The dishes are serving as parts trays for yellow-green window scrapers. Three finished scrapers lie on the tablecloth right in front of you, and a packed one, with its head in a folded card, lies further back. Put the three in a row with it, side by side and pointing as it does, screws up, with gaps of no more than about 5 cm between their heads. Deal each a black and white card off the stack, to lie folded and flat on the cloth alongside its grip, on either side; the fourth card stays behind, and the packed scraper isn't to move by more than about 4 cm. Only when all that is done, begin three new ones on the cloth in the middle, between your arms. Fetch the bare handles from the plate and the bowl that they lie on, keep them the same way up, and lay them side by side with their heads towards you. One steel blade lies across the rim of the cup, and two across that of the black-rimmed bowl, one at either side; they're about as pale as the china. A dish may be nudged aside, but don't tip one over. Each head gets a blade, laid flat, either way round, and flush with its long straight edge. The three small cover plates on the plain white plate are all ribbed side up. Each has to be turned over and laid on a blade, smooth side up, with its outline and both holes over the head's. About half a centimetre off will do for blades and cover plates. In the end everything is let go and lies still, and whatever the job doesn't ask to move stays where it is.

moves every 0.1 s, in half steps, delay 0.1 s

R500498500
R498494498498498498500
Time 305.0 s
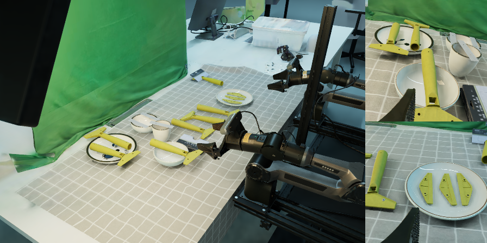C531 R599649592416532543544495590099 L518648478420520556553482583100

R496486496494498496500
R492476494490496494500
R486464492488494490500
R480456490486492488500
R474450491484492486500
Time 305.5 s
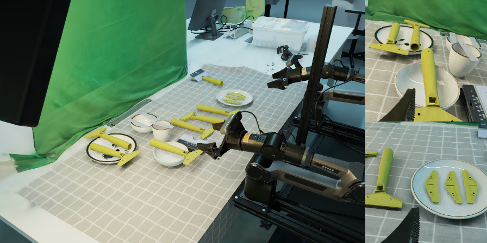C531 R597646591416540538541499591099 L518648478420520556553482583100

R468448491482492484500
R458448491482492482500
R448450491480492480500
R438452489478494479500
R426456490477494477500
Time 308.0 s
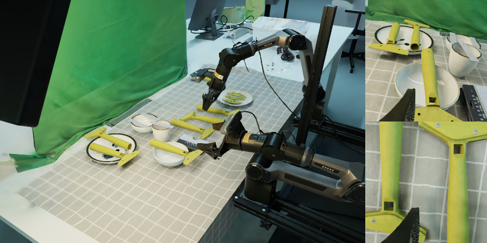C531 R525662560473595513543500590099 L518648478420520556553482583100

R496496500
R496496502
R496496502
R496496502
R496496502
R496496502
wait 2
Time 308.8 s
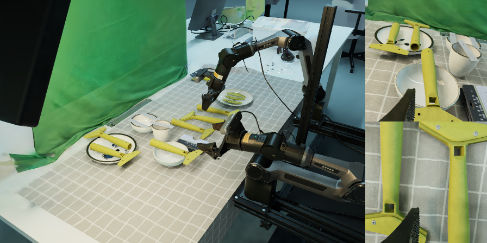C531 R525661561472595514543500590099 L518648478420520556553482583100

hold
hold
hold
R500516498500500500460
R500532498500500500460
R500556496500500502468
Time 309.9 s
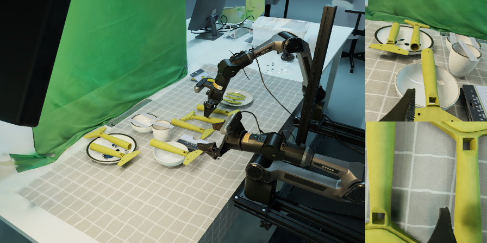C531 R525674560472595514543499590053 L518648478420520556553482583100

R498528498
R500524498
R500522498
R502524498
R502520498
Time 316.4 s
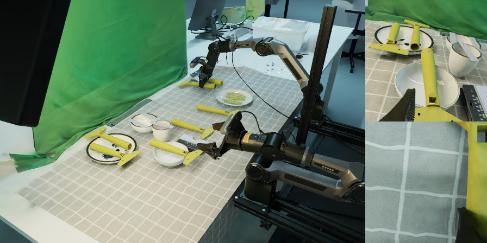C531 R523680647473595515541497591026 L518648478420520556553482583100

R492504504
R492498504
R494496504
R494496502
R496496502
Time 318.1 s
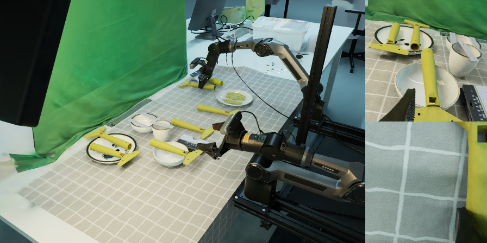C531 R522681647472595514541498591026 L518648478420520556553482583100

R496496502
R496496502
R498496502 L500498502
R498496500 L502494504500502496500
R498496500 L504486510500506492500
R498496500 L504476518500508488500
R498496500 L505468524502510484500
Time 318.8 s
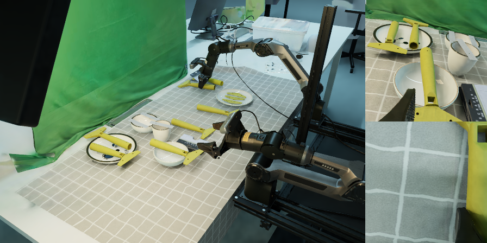C531 R522681647472595514541498591026 L518646479422523558555481582100

L505462530500512480500
R498496500 L505456536499514474500
L503452544499516470500
L499450552497516468500
L495452560495514466500
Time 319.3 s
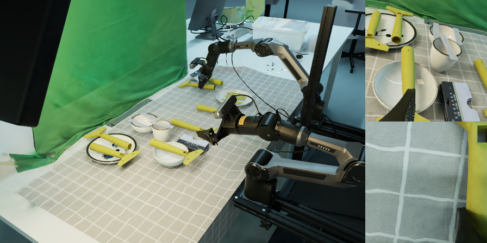C531 R522681647472595514541498591026 L518638486432536563559475577100

L492454568493514464500
L490458578491510464500
L484462584487508466500
L480468592485504468500
L478476603481502470500
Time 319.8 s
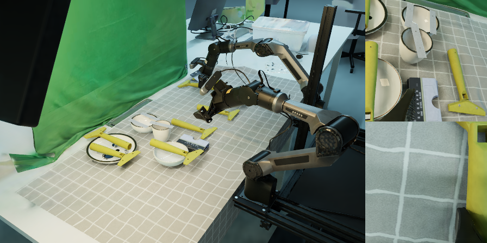C531 R522681647472595514541499591026 L515628505450557565557465574100

L485488614481500472500
L487498622479498476500
L493510628478496479500
L499522632478494483500
L509532634478492487500
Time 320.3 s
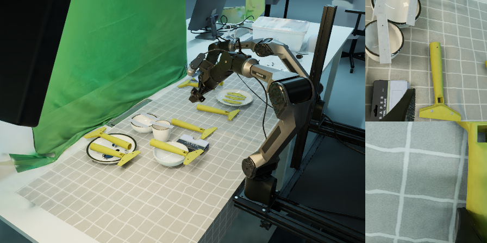C531 R522681647472595514541499591026 L513630529461573555552468579100

L517540634480490490500
L525548629482488494500
L533556623484486498500
L541560615486486500500
L546564607488486502500
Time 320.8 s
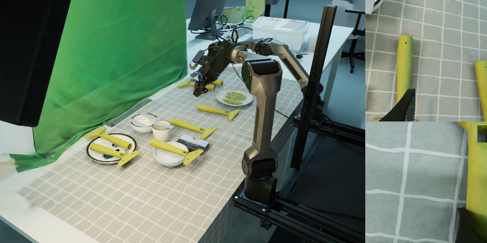C531 R522681647472595514541499591026 L520643559461582542545478586100

L550564595488486506500
L552564583490486508500
L550560569494486508500
L547554557496488508500
L541544545498490508500
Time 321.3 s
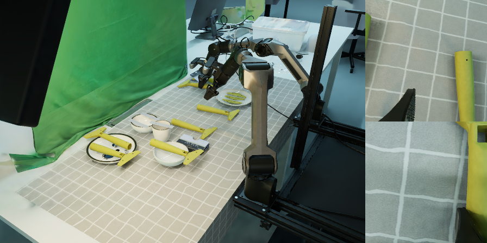C531 R522681647472595514541499591026 L532657576454582534540485590100

L535536535498492508500
L525526523498492506500
L514514514500494504500
L506504504
hold
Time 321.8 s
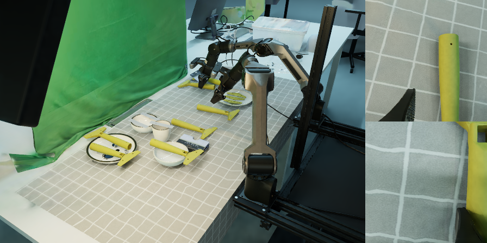C531 R522681647472595514541499591026 L536663580452581533538486591100

L498494500
L498496500
L500496500
L500496500
L500496500
L500496498
L498496498
L500496498
hold
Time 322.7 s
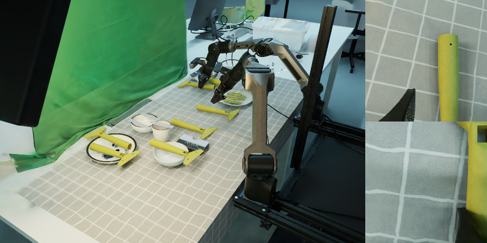C531 R522681647472595514541499591026 L536663580451581533538486592100

hold
hold
hold
hold
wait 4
L500516502496500500460
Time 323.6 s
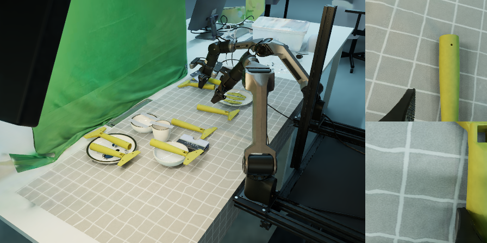C531 R522681647472595514541499591026 L536662580451581532537486592100

L500532502492500500460
L502556500486502498467
L502568498484502498486
L502564498484502496495
L502554498488502496500
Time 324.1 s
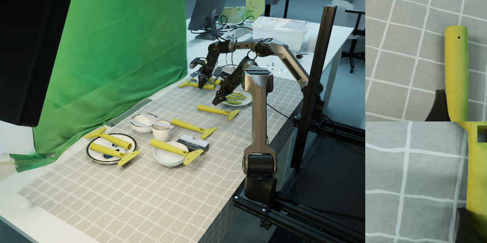C531 R522681647472595514541499591026 L536671581450583527537493592053

L502544498490502496500
L502538500492500496500
L502530500494500496500
L500526500494500496500
L500522498494502496500
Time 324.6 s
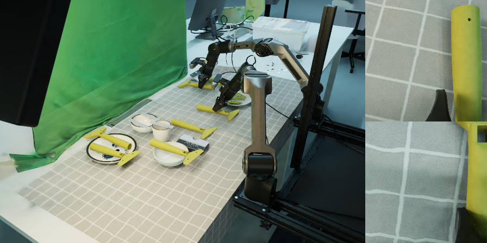C531 R522681647472595514541499591026 L537679581451584523538497592053

L500522498494502498500
L500520496
L498520498
L498520498
L498516498
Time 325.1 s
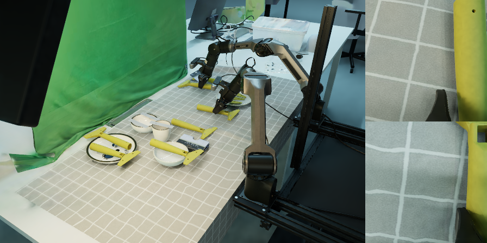C531 R522681647472595514541499591026 L537681580451585521538499592053

L500512498
L498510498
L498510498
L498510498
L498510498
L498510498
L498510498
L498510498
L498510498
L498510498
L498508498
L498508498
L498508498
L498508498
L498508498
L498508498
L500506498
L500504498
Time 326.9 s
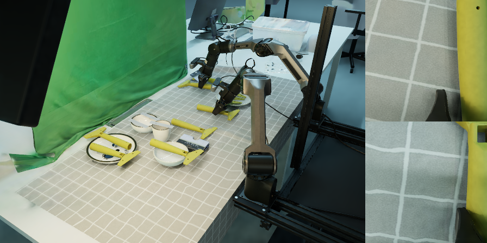C531 R522681647472595514541499591026 L537682580451585521538500592053

hold
hold
hold
hold
L502500500500500498463
L500500500500500498463
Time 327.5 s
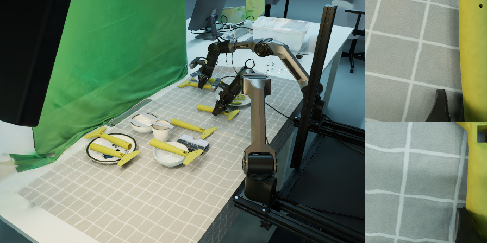C531 R522681647472595514541499591026 L537683580452585520538500592039

L500500500500500498477
L500498502500500500492
L500498500500500500492
L500498500500500500492
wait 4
L500484500500504498490
L500470500498506498490
L500466500492520494490
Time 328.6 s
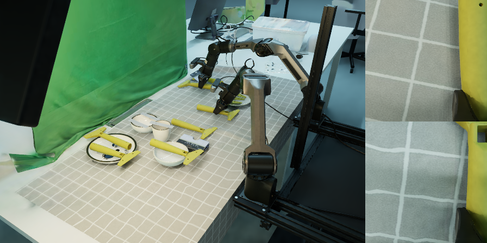C531 R522681647472595514541499591026 L537683580453586520540500592024

L500460502490532490490
L496458504488540488490
L496458506490542488490
L494460506490544488490
L496462506492546488490
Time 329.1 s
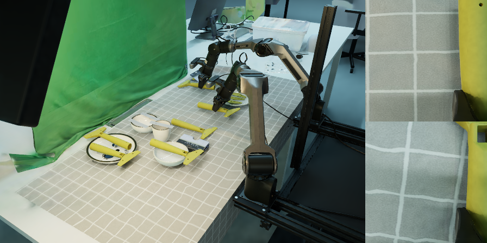C531 R522681647472595514541499591026 L536679579466592521562505579024

L494464504494546490490
L492466504496546490490
L490468506498548490490
L488470508500548490490
L484470510504550492490
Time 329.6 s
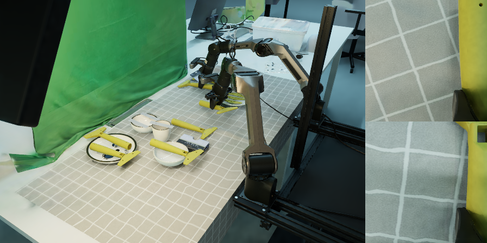C531 R522681647472595514541499591026 L534676578481596522584504555024

L484470510506550492490
L482472510508550494490
L480476510508548494490
L480478510510548494490
L480480510512548494490
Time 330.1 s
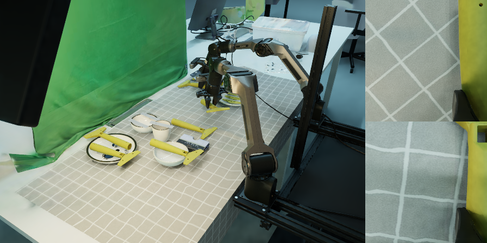C531 R522681647472595514541499591026 L530675578496597525597497524024

L480484510514550496490
L482486512516550498490
L484490512518548498490
L486496510518548498490
L490504508518548498490
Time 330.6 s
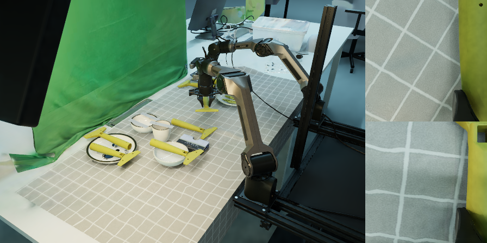C531 R522681647472595514541499591026 L525674578511594533599493486024

L492510504516546498490
L494514504518546498490
L496516504518546498490
L498518506520546500490
L500518506522544500490
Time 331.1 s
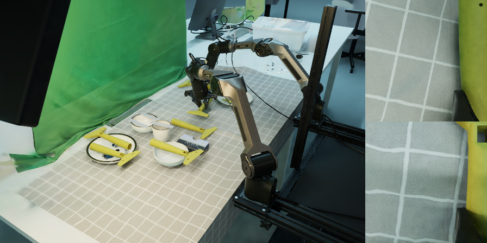C531 R522681647472595514541499591026 L523677578525589537588495454024

L502518506518534500490
L504518506514522500490
L504516506510514500490
L504510506508510500490
L502510504504506500490
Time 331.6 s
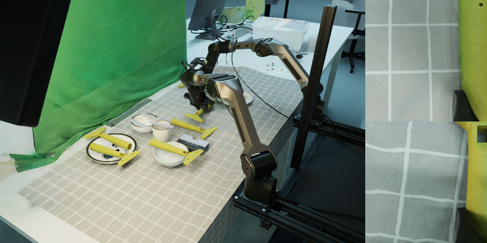C531 R522681647472595514541499591026 L523681578531587540580499441024

L502512504
L502510504
L502506504
L502502504
L502500504
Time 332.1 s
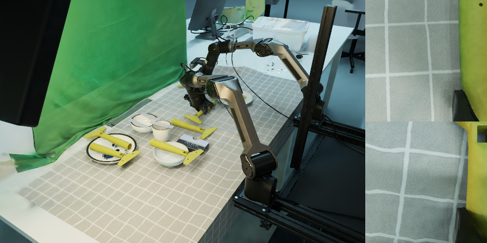C531 R522681647472595514541499591026 L523682578531587539580499440024

L502500504
L502500504
L502500504
L502500504
L502500504
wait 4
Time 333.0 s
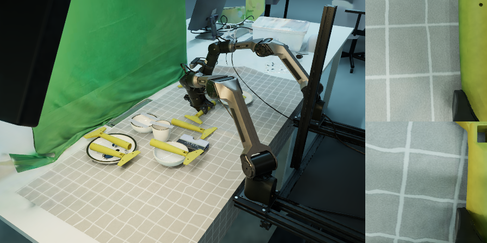C531 R522681647472595514541499591026 L523683579531586540580499440024

hold
R500500500500500500524 L500498500502500500525
R500500500500500500524 L500498500502500500525
R500500500500500500514 L500500500500500500516
L500500498
hold
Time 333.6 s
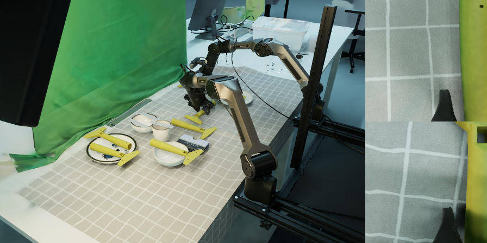C531 R522681647472595514541499591048 L523683579531586541580499440047

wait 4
L500478496
L500460496
L498450494496486498500
L496442490490474496500
R502480500 L492452484486464496500
R502458500 L492464478482460494500
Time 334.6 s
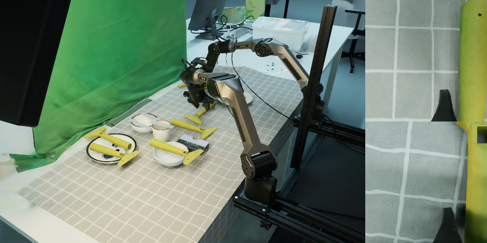C531 R521680648472595514541499591048 L522676578528587541587496450047

R504442486502486500500 L491472474482458494500
R505434470504472500500 L493482468480458492500
R505446450504458498500 L493486464480458492500
R506464432502452494500 L493488464480458494500
R510486418500448490500 L493488462480456494500
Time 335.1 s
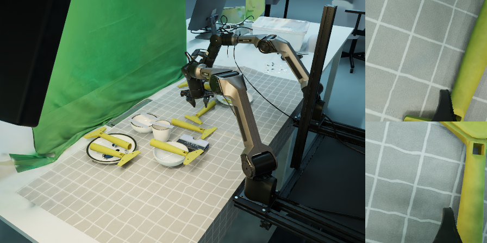C531 R521667643467594512524496597048 L519672573519591537597487480047

R512498410498448488500 L491488462480456494500
R512504410498448490500 L491490462482456496500
R514504410498448490500 L491492460482456496500
R514506410498448490500 L489492460484456498500
R514508408498448490500 L489492460484454498500
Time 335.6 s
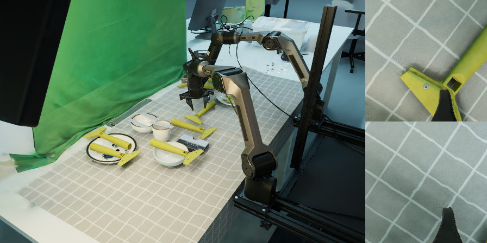C531 R521665626469595501488495599048 L516671566512595530598484513047

R514508406498448492500 L489492460486454498500
R514510406496448492500 L489492460486454500500
R514510408496448494500 L487494458486454500500
R516510408496448494500 L487494458486454500500
R516508410498448494500 L487494458488454502500
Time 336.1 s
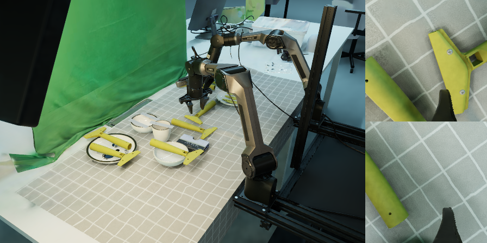C531 R522665607472595490454496589048 L513670559503597524588486545047

R516508408498448496500 L487494456488454502500
R518508412496450496500 L485494458488456504500
R516510422496456496500 L487494462490460504500
R517510438496464496500 L489494468492468504500
R517510448496470496500 L491494470494472504500
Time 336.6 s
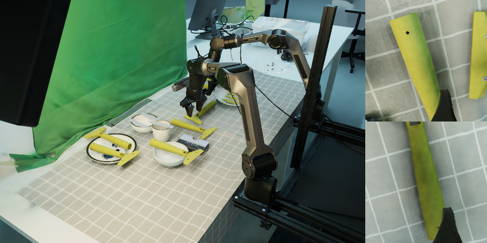C531 R522665590476595480427496569048 L510670552495598517570491571047

R515508456496474496500 L493494474494474504500
R515508460496478496500 L493496476494476504500
R515508466498482496500 L494496478494480504500
R515508474498486496500 L498496482496486504500
R514508482498492494500 L498494482496486504500
